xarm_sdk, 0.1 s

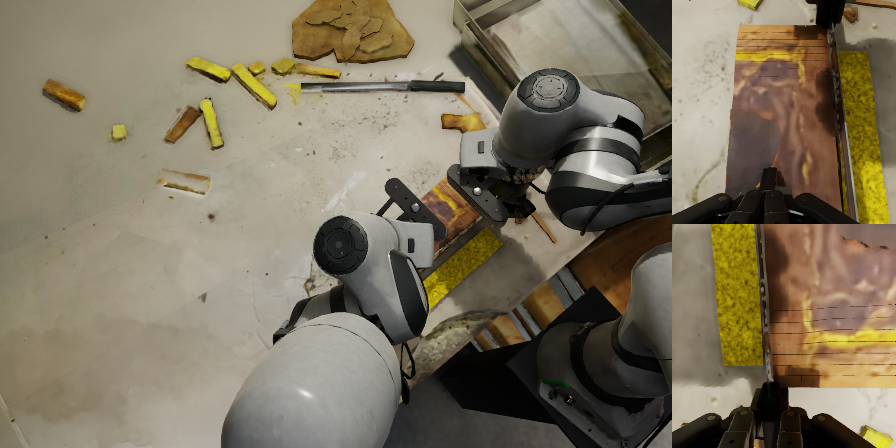R 305 -371 59, -12 -2 -99, 99 0 -12, 17. L 355 -185 60, 1 -42 -91, -100 -5 2, 0. Camera 233 58 943, 24 -19 -95, -61 -79 0
right.set_servo_cartesian([304.6, -371.1, 59.4, -173.4, 1.1, 90.3])
right.set_gripper_position(163)
left.set_servo_cartesian([355.1, -185.1, 60.4, 178.8, -24.7, -86.3])
left.set_gripper_position(4)

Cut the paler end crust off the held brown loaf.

right.set_servo_cartesian([302.1, -371.5, 58.6, -173.2, 1.1, 90.5])
right.set_gripper_position(0)
left.set_servo_cartesian([357.2, -193.1, 59.4, 179.6, -24.8, -87.2])
left.set_gripper_position(0)
